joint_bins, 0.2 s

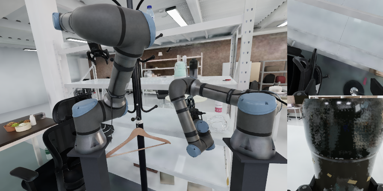R joints -44 -172 -123 89 45 18, 560 -258 88, 95 -3 -31, -3 -100 0, 74. L joints -44 -53 -111 -85 70 41, 373 429 622, 48 0 -88, 1 -100 1, 87. Camera -565 -1 588, 97 14 -21, 13 -99 -7

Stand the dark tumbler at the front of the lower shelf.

128 127 129 128 128 128 99 128 128 128 128 128 128 254
